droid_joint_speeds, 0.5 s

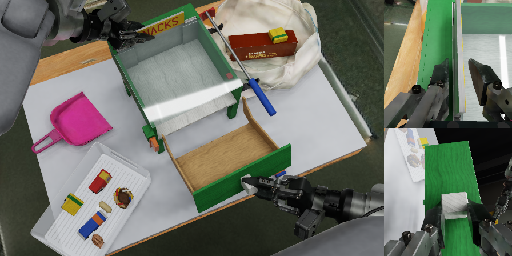R joints 37 -33 -125 135 -47 19 16, 257 -130 197, 62 74 -27, 36 4 93, 26. L joints -23 -75 67 -43 -59 9 57, 668 -67 196, 7 -77 -64, -100 -10 0, 24. Camera 107 48 979, 36 -14 -92, -37 -93 0

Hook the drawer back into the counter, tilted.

[0.04, 0.04, -0.03, 0.00, 0.03, -0.03, -0.02, 1.00, -0.11, 0.18, -0.03, -0.25, -0.03, 0.16, -0.04, 0.71]
